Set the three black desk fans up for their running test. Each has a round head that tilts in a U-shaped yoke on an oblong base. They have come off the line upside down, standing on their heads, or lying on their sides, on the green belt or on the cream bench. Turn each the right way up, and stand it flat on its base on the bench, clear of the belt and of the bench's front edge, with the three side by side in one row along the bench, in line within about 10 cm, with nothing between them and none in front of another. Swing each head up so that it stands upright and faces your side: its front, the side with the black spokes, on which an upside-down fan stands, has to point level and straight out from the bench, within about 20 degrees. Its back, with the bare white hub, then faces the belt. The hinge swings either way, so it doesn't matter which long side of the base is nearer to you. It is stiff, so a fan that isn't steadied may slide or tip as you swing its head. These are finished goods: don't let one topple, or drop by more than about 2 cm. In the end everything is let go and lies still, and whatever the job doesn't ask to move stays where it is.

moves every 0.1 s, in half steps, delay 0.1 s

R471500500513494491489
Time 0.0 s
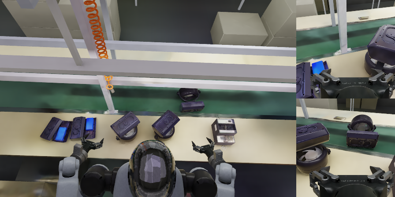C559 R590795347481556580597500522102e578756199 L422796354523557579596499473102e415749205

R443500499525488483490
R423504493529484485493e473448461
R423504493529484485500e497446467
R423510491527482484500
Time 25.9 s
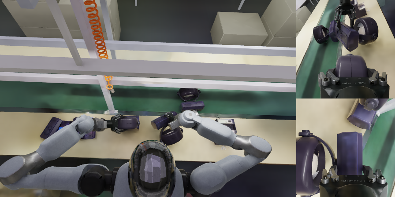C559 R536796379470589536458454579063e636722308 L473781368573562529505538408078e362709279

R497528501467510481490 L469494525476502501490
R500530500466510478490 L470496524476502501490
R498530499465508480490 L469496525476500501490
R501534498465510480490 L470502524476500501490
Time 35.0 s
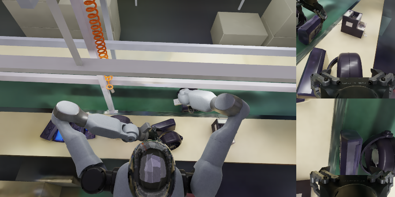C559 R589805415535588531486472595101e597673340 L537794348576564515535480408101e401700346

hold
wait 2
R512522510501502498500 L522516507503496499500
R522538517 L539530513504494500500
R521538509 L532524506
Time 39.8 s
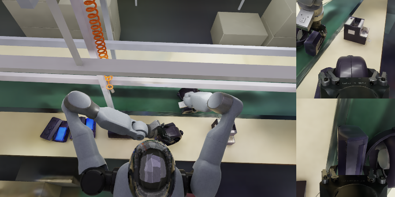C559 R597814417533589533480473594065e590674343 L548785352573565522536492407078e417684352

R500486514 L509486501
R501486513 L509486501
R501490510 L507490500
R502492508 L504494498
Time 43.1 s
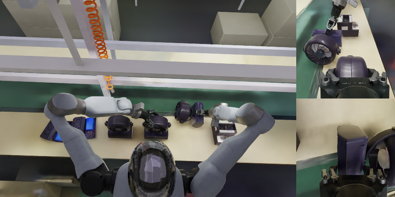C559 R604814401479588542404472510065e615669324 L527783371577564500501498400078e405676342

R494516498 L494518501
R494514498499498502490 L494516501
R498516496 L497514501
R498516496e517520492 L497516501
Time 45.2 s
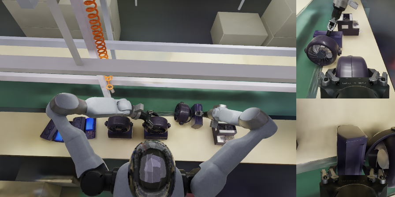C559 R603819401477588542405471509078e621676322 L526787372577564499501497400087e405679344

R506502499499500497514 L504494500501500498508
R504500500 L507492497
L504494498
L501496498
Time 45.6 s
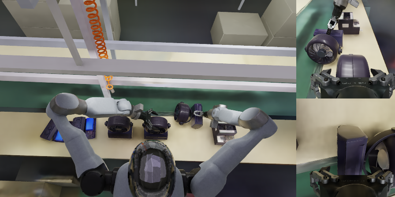C559 R603819401478588542404472509101e621675321 L526787372577564499501497400101e405679344

hold
R508474488 L496492500
R515448476 L488488500
R518432471 L484486502
R511454479e533482438 L486492500
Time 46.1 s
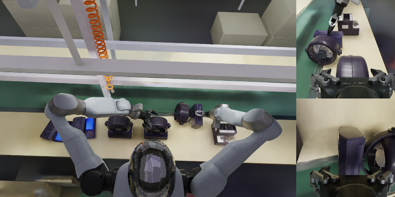C559 R605813398478588541404473508101e622671317 L525785372578563499501497400101e404678343

R498458484e532492442 L480490501
R484452487 L474486500
R460450500500500500500 L475484503
R442464505497502498500 L478486500
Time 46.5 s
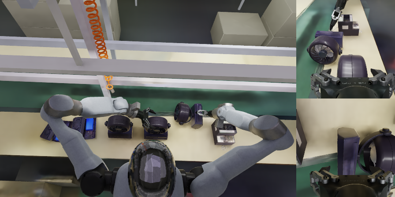C559 R604803395479589541404473509101e626667308 L522782372578563499501498400101e401677340

R432468509e492488502 L480488501
R434466510497498498500e493490500 L480490501
R432464509497502498500 L481490500
R429460511 L481490500
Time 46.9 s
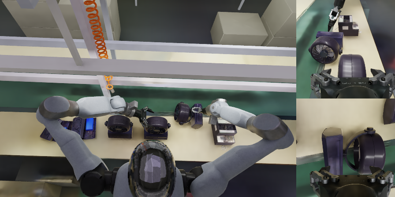C559 R593797396481590539404475511101e623663308 L518779372578563499501498400101e398675337

R448474507499498497500 L486494500
R451482509499500494500 L490498501
R440482511497504493500 L491500499
R448486507 L494502498
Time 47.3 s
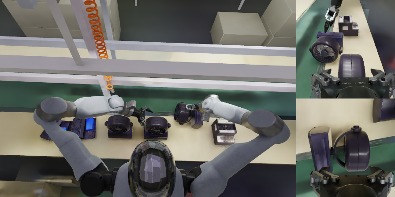C559 R582792398485591538403479513101e617659312 L517778372578563499501498400101e396674335

R469520511498500496500 L496502500
R482548517 L496500500
R486538515e495528533 L496500500
R494532513e504530524 L491498499
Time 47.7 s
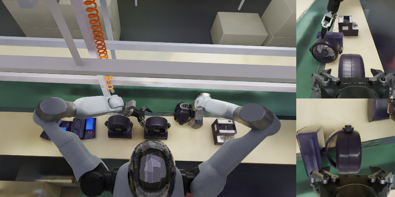C559 R575796401487592537403481513101e612660320 L516777372578563499501498400101e396674334

R496532517 L488496500
R497536512 L489496502
R497528512 L490498501
R498522511 L490498501
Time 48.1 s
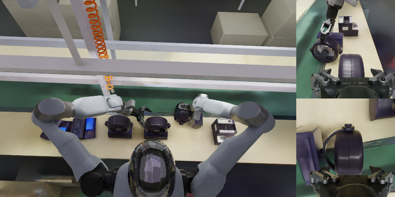C559 R575802403487592537403481514101e612664324 L515776372578563499501498400101e395674334

R498518511 L493500500
R497514508 L496500500
R497512508 L494500498
R498512506 L493500500
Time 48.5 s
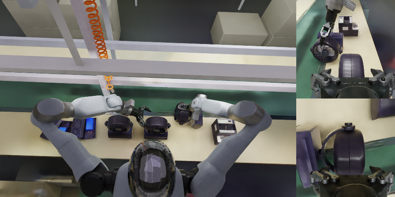C559 R574805405487592537403481514101e611667326 L514775372578563499501498400101e394673333

R498512506 L493502500
R498512506 L494502501
R498508506 L494500501
R498504503 L494502501
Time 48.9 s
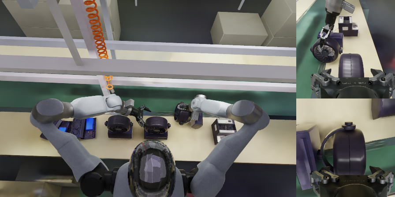C559 R574807406487592537403481514101e611668328 L514775372578563499501498400101e394673332

L496502500
L496502500
L497502501
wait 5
R502500501501500498460
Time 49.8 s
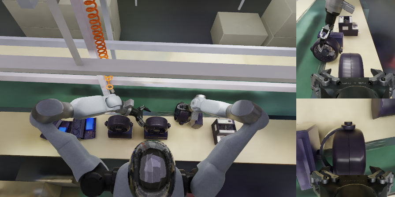C559 R574808406487592537403481514101e610668328 L513775372577563499501497400101e394673332

R502500501501500498460
R499500497498500499460
R497500498500500500460
R497500498500500500460
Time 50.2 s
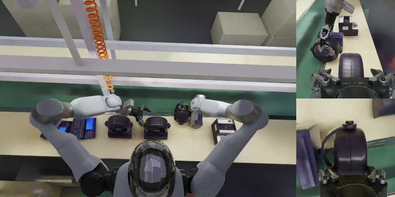C559 R574807406488592537403482514079e610668328 L513775372577563499501497400101e394673332

R498500499500500500460
R499470494498496496490
R498440492498492492490
R500418504502490489490
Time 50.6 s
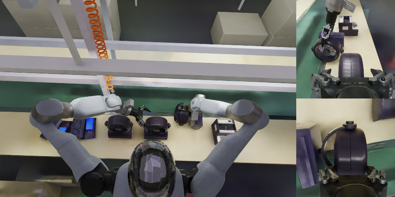C559 R574804403489593534402484511079e610665326 L513775372577563499501497400101e394673332

R501414510505490489490
R503416507505490489490e504460460
R502416504503490488490e506464458
R499444509503494495490
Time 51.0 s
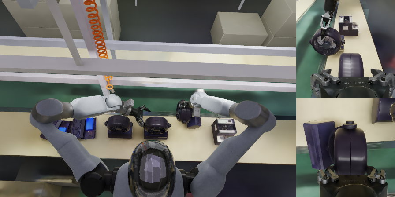C559 R574791402493594534400491505078e609658321 L513775372577563499501497400101e394673332

R499470513
R505488510
R507490512
R504490512
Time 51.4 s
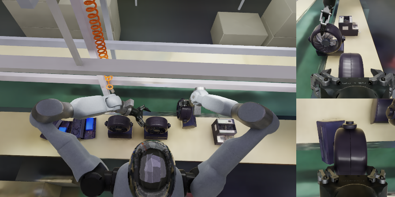C559 R573787402493594534400492503078e609656318 L513775372577563499501497400101e394673332

R504490512
R505490510
R503492509
R501496506
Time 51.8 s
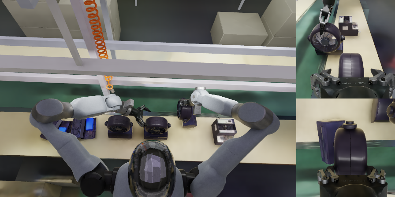C559 R574786403494594535400492503078e609655318 L513775372577563499501497400101e394673332

hold
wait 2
R499488490500488488490
R500476481501476479490
R498480473501468477490
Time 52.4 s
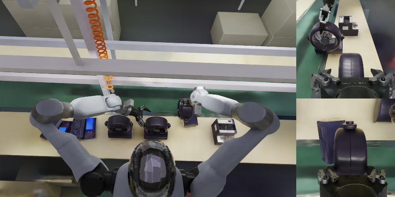C559 R574783403498593536400500495078e608653317 L513775372577563499501497400101e394673332

R499494468502468478490
R499506464502468478490
R498510466504468479490
R500510467505470477490
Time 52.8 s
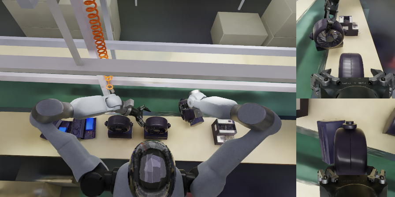C559 R575782398504592539405516472078e605649315 L513775372577563499501497400101e394673332

R501508465505470477490
R502508463508470477490e504496491
R506508466510470478490e507498490
R502510463510470480490
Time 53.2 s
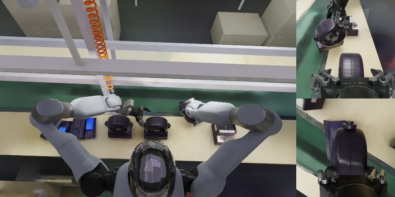C559 R575783393509588547418533454078e604648314 L513775372577563499501497400101e394673332

R506506466511470479490
R507506467513470480490
R509506468513470480490
R512508463511470483490
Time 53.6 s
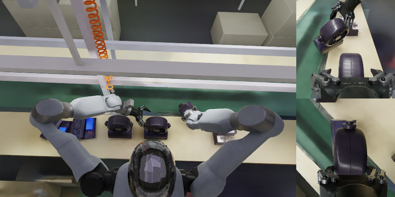C559 R576783388509581558435549442078e605646312 L513775372577563499501497400101e394673332

R513508458511468486490
R518502461499470497490
R521500464485472509490
R529492478482476512490e544490417
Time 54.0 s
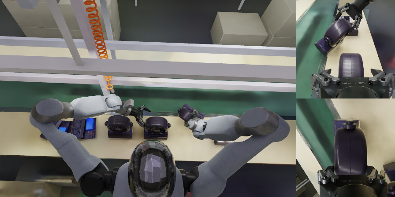C559 R577785381498580559451551429078e607645307 L513775372577563499501497400101e394673332

R533486490484478511490e544500428
R529488488482478510490
R525490490480476509490
R525492490478476508490e524512477
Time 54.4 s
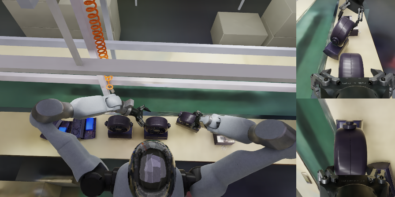C559 R580783375478588542464532412078e614644294 L513775372577563499501497400101e394673332

R525494490480476506490e533524486
R519496493478478508490
R514500493477478506490
R515512491473478504490e518534535
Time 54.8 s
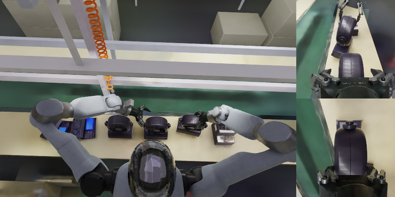C559 R583783372467592521480515403078e617648294 L513775372577563499501497400101e394673332

R514520493472478503490e521542545
R506522499486488503490
R503520502497494501490
R500518493
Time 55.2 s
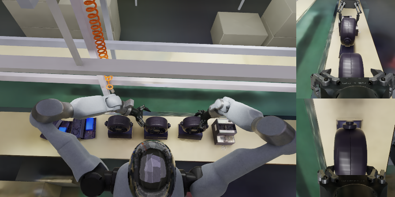C559 R585786371465594507491504400078e620653300 L513775372577563499501497400101e394673332

R498518489497498501490e526526493
R498516492499498502490e531530489
R493514493498498503490
R497514493499496502490
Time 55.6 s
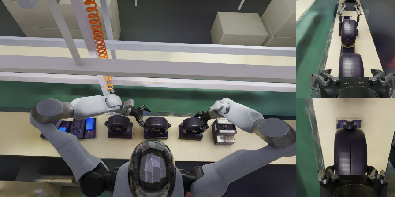C559 R585789370465593506493503400078e623657299 L513775372577563499501497400101e394673332

R500514493e517518496
R501514491e515516495
R501512491
R502512489
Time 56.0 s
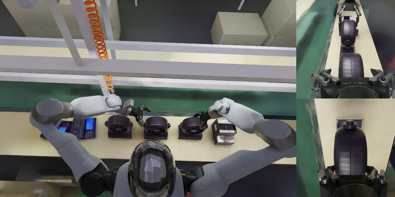C559 R585789371464593506495504400078e625658299 L513775372577563499501497400101e394673332

R502512489
R502512489
R502512489
R502512489
R502512489
R502512489496502500524
R502512489496502500524
R500512488498500499521
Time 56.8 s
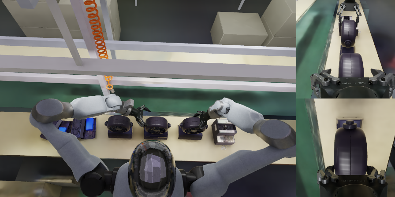C559 R585789371464593506495504400087e625658299 L513775372577563499501497400101e394673332

R500510488498500499507
R498506489
R499504494
R499502497
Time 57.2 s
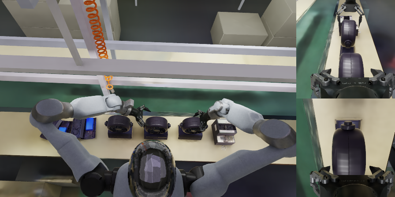C559 R585790370465593505494503400101e625658299 L513775372577563499501497400101e394673332

R512468496
R525436495
R531412503
R536406504e516492432
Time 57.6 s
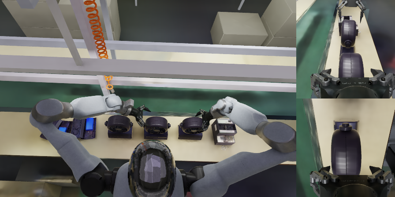C559 R588782368465594503495502400101e625656293 L513775372577563499501497400101e394673332

R542406479e526502408
R546408458
R527446470
R507480493e508506477
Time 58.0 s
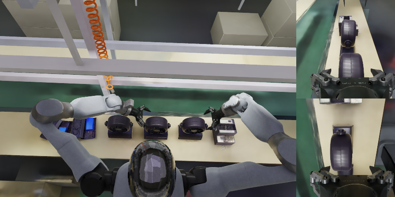C559 R596764362465594505494503400101e628655278 L513775372577563499501497400101e394673332

R498500499e508510495
hold
hold
hold
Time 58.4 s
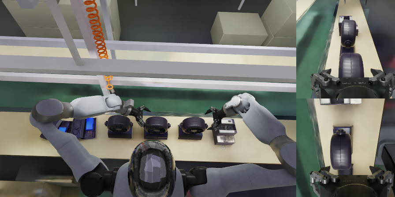C559 R596764362465593505495503400101e629655275 L513775372577563499501497400101e394673332

hold
hold
hold
hold
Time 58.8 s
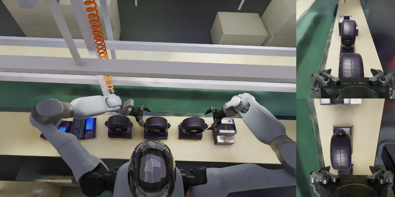C559 R596764362465593505495503400101e629655275 L513775372577563499501497400101e394673332

hold
hold
hold
hold
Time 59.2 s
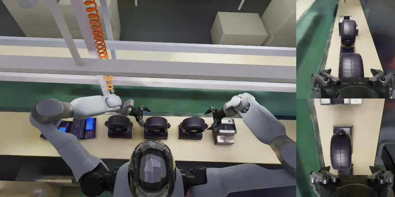C559 R596764362465594505495503400101e629655275 L513775372577563499501497400101e394673332

hold
hold
hold
hold
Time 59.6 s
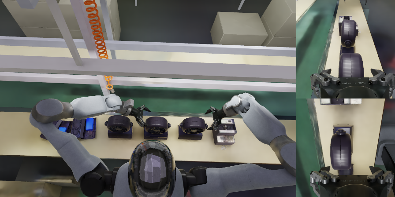C559 R596764362465594505495503400101e629655275 L513775372577563499501497400101e394673332

done
